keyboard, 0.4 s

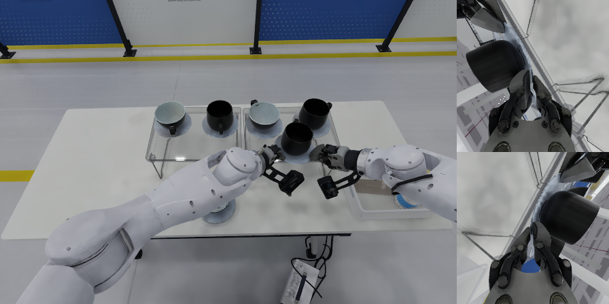R 258 622 420, -60 58 55, -51 -81 30, 6. L 144 620 419, 59 57 56, -50 81 -30, 5. Camera 780, -2 82 57, 100 2 0

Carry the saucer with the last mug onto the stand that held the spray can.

R> d4 r5 s2 z17 L> a2 r5 s3 z17
